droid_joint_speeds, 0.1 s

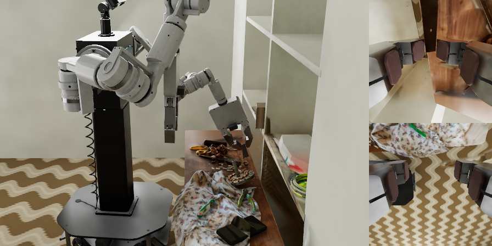R joints 2 45 49 -99 104 139 58, 331 -428 355, -2 -1 -100, 1 -100 1, 101. L joints -133 -95 163 -87 -13 111 17, 613 212 44, 40 25 -88, -91 5 -40, 22. Camera 514 -1776 889, -10 93 -34, 99 10 0

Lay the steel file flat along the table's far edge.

[0.00, 0.00, 0.00, 0.00, 0.00, 0.00, 0.00, 0.00, 0.05, 0.01, -0.06, 0.19, 0.09, -0.20, 0.10, 0.79]
